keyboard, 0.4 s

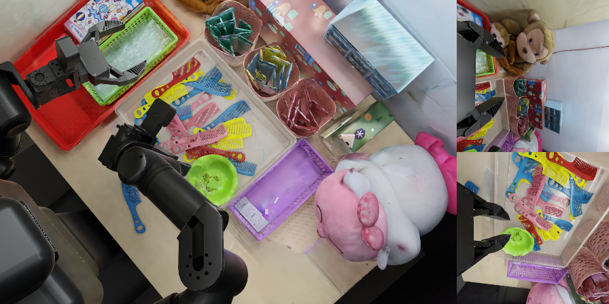R -122 1171 61, 42 90 -10, 76 -41 -50, 37. L -197 1036 332, 82 29 49, 51 -1 -86, 94. Camera 1262, 0 100 8, 100 0 0

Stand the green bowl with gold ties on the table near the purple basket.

R> d19 f26 w1 k3 l2 x1
